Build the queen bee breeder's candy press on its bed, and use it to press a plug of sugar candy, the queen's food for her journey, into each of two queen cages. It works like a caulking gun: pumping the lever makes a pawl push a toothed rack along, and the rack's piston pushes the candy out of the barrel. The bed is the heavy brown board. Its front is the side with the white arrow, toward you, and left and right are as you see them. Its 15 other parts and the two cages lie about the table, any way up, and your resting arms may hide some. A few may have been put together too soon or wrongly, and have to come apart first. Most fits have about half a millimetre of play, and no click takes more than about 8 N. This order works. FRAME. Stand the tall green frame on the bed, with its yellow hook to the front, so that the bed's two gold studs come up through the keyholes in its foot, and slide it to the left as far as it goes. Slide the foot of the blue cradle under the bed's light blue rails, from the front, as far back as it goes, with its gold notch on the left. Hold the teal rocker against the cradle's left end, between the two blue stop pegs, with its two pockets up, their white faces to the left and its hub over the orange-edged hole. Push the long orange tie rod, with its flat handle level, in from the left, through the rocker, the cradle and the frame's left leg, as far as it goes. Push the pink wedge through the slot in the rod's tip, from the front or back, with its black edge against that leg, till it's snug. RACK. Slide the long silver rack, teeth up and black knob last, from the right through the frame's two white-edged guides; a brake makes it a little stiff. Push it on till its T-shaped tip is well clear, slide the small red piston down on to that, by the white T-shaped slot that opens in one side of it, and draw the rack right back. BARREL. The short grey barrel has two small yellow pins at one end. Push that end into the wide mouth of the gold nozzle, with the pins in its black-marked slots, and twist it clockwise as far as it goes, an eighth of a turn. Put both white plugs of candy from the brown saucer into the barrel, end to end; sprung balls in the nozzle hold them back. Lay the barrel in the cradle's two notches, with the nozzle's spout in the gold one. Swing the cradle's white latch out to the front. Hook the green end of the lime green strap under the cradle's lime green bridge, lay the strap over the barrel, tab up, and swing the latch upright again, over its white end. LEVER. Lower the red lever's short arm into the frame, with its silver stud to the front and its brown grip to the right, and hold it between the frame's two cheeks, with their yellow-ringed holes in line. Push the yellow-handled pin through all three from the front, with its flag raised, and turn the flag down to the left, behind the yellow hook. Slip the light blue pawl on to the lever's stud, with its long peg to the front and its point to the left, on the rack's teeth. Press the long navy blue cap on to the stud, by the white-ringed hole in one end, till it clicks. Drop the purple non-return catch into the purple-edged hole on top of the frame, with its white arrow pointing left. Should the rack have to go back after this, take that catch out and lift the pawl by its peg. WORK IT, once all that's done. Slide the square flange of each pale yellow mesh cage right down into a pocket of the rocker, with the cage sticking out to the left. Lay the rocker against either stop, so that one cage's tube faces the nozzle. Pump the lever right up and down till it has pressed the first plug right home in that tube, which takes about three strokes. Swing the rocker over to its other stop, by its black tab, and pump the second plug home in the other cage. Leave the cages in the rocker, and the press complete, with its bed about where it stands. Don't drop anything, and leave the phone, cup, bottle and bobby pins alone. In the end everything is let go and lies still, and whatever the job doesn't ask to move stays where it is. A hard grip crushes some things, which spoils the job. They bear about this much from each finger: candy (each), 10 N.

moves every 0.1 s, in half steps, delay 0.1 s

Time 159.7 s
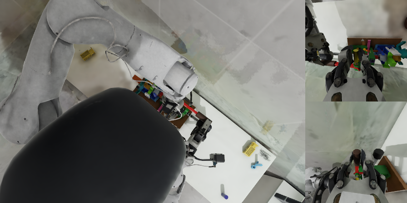C580 R552710268560503580500600496022e488697143 L514712274497595469422517561014e455604313

hold
L500500500500500500514
L500500500500500500511
L500500500500500500508
L498502497
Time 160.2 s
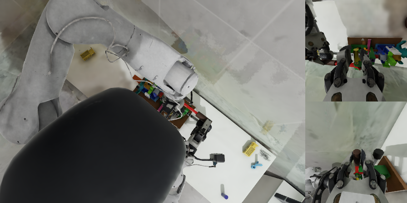C580 R552710268560503580500600496022e488698143 L514711274497595470422517561023e454604314

L498502497
L498502497
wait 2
L499502498487500485500
L500502497475500469500
L495502504467498457500
L494502499461498452500
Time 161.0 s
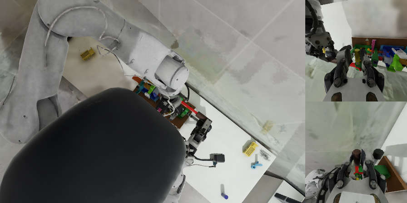C580 R552710268560503580500600496022e488698143 L515711273513590459428537558024e446608319

L493504500458496452500
L494504499459496453500e406590551
L494504499469496463500e428580534
L496504498475496471500
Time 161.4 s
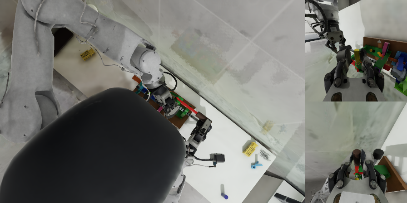C580 R552710268560503580500600496022e488698143 L515711273541566437448574543024e429620330

L497502500487498485500
L498506504
hold
hold
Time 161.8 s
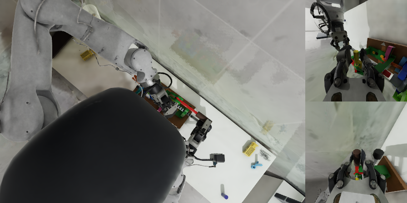C580 R552710268560503580500600496022e488698143 L515711272548556432455582535024e424627332

hold
L500500503496500501500
L502498503490500503500
L502500503493498500476
L501500502497500500476
L499500498498500501485
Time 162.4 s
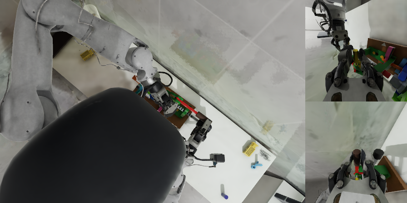C580 R552710268560503580500600496022e488698143 L515711273548553430454583532015e424628332

L499500498498500501485
L499500498500500500485
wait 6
L497502500511502509490
L497504500522504516490
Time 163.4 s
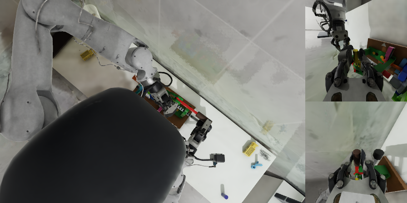C580 R552710268560503580500600496022e488698143 L515711273547555431453582533015e425627332

L497502500528504529490
L498502501530502538490
L498502501534502540490
L500502503534502540490
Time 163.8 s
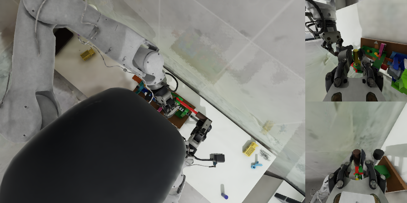C580 R552710268560503580500600496022e488698143 L515712273531576443437562547015e433618329

L500500503532504541490e573466465
L500500503531504539490e576472458
L501500502531500539490
L500500503532502541490
